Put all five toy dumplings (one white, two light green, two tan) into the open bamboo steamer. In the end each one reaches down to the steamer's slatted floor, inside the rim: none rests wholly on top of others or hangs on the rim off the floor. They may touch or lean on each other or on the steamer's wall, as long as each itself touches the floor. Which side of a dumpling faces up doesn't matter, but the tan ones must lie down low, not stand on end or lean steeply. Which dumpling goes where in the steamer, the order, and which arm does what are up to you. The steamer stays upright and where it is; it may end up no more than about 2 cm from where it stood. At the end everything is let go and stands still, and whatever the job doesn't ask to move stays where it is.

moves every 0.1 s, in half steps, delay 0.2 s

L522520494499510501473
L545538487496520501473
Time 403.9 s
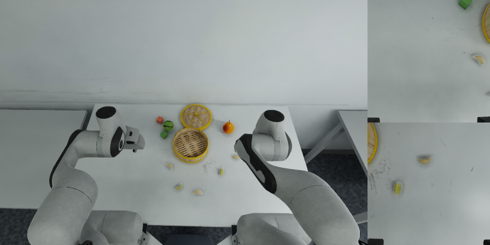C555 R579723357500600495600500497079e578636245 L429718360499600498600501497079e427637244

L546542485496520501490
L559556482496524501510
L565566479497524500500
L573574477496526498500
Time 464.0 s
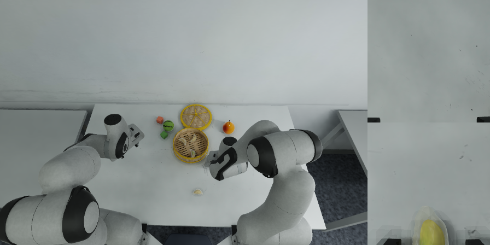C555 R550793363497599485402500522051e574643323 L427744372501600500571499571078e421630272

R502500493
R500500494
R500498497500500500488
R499496499500500500488
R500498500500500500484
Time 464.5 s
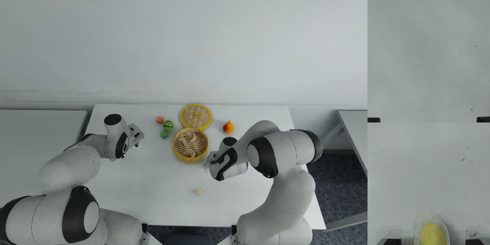C555 R550793362497599485402501522047e573643322 L427744372501600500571499571078e421630272

R500500500500500500492
R500500500500500500480
R500500500500500500490
R500500500500500500493
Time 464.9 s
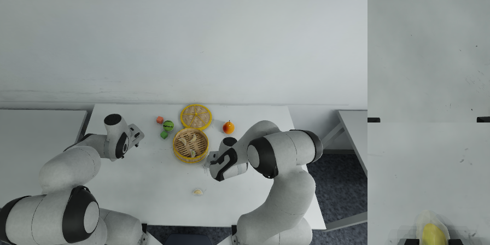C555 R550792362497599485402501521021e573643322 L427744372501600500571499571078e421630272

R500502500500500500493
R501492501500500500493
R501482504
R503482503
R503484503
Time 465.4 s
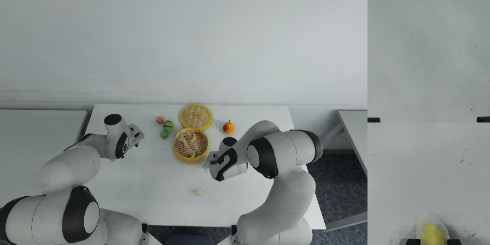C555 R550792362498599485402501521020e573642322 L427744372501600500571499571078e421630272

R503490500
R503496497
hold
hold
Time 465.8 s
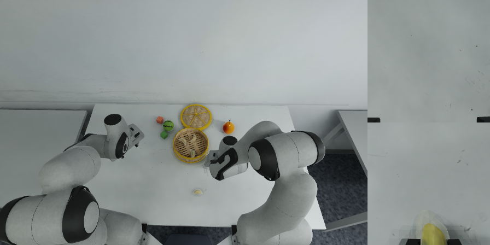C555 R550790363498599486402501521020e574641320 L427744372501600500571499571078e421630272

R491470511499502501506
R481442520
R463406539501512499500
R449380554504520499500
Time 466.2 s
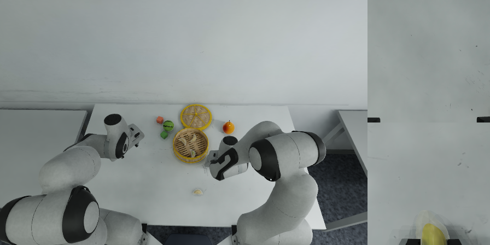C555 R549789362498599485402501521020e574640318 L427744372501600500571499571078e421630272

R433392560507524499500
R422416560507524499500
R415444555506524500500
R430476539500516503500
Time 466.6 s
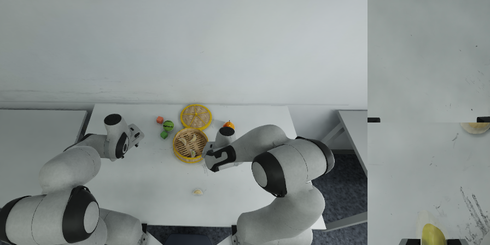C555 R543774368499599488405503530020e572635307 L427744372501600500571499571078e421630272

R426496540498516504500
R417506545498516504500
R404514555500520503500
R418518547497514503500
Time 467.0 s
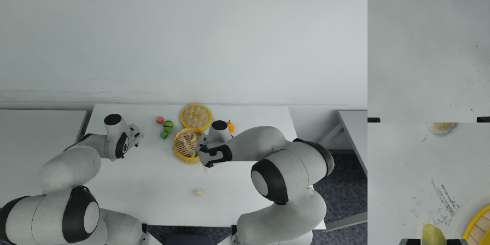C555 R535767374499600491408502539020e570634304 L427744372501600500571499571078e421630272

R415524550497514500500
R415526555497516500500
R409526561499518499500
R403526566500520500500
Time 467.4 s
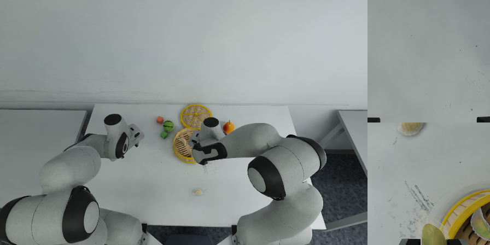C555 R524766378498600493412502547020e568636308 L427744372501600500571499571078e421630272

R399528567501522499500
R414528559499518499500
R414538559500520497500
R415544561500524497500
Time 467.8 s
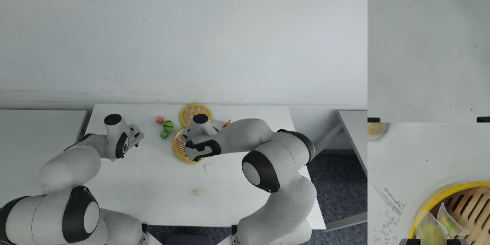C555 R512766384498600495418501557020e565639314 L427744372501600500571499571078e421630272

R434542552500518497500
R441558545502520496500
R453568540502520496500
R461564535502518496500
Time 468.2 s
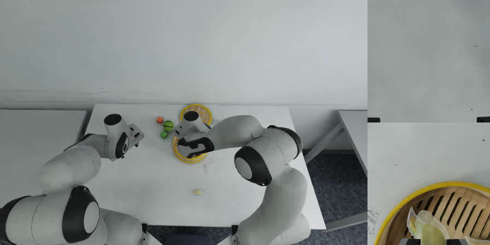C555 R502767390498600496425501566020e561644320 L427744372501600500571499571078e421630272

R466566531503516497500
R470564527506516497500
R475562526507516499500
R476554521506512500500
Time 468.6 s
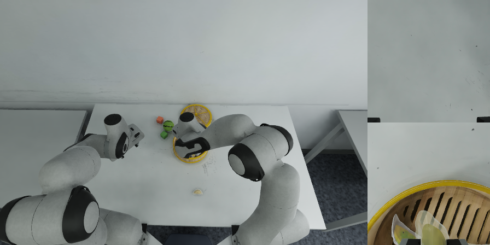C555 R499773392500600496432503573020e558648325 L427744372501600500571499571078e421630272

R479548519504508499500
R481546520504506499500
R482544522504504499500
R481544520506504500500
